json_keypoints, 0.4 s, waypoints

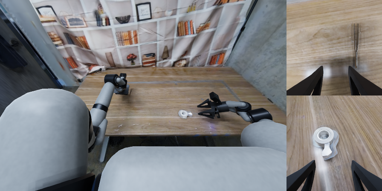R 435 -284 55, 23 80 -56, 96 -27 1, 55. L 608 205 41, 52 -3 -85, -11 -99 -3, 39. Base. Camera 65 58 560, 70 1 -71, 0 -100 0
{"right": {"points": [407.6, -379.3, 122.9, 398.7, -273.9, 55.1, 470.5, -293.7, 55.8]}, "left": {"points": [545.5, 209.2, 143.2, 604.9, 175.9, 40.2, 611.2, 234.4, 41.7]}, "base": [0.0, 0.0, 0.000]}

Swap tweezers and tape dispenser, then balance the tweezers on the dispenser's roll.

{"right": {"points": [403.6, -378.0, 119.6, 386.7, -274.0, 51.3, 459.1, -289.1, 50.4]}, "left": {"points": [546.8, 202.4, 143.6, 603.5, 166.8, 39.7, 610.0, 225.2, 39.9]}, "base": [0.0, 0.0, 0.001]}
